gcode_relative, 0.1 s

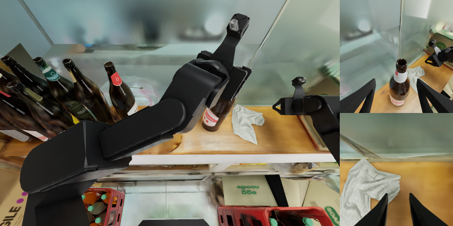R 736 -440 112, 57 0 -82, 0 -100 0, 32. L 669 -109 356, 72 -60 -35, -64 -77 1, 63. Base. Camera 387 41 571, 57 -2 -82, -1 -100 1

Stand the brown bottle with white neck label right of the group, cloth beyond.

M2
